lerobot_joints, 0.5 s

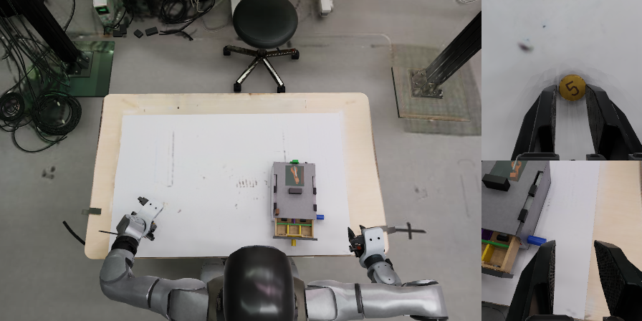R joints -13 -110 99 -22 77 -60 -5, 168 -292 165, 80 13 -59, 17 -99 2, 29. L joints -25 72 -47 18 -39 35 -32, 202 315 14, 13 -9 -99, -56 -83 0, 21. Camera 65 38 1115, 31 -1 -95, -1 -100 1
{"right_j1.pos": -12.6, "right_j2.pos": -110.3, "right_j3.pos": 98.8, "right_j4.pos": -22.4, "right_j5.pos": 77.4, "right_j6.pos": -59.9, "right_j7.pos": -5.0, "right_grip.pos": 35, "left_j1.pos": -24.5, "left_j2.pos": 72.4, "left_j3.pos": -47.3, "left_j4.pos": 17.7, "left_j5.pos": -39.2, "left_j6.pos": 35.1, "left_j7.pos": -32.3, "left_grip.pos": 25}

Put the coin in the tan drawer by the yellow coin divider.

{"right_j1.pos": -12.6, "right_j2.pos": -110.3, "right_j3.pos": 98.8, "right_j4.pos": -22.4, "right_j5.pos": 77.4, "right_j6.pos": -59.9, "right_j7.pos": -5.0, "right_grip.pos": 36, "left_j1.pos": -23.5, "left_j2.pos": 80.3, "left_j3.pos": -47.0, "left_j4.pos": 6.0, "left_j5.pos": -37.1, "left_j6.pos": 27.4, "left_j7.pos": -36.5, "left_grip.pos": 0}
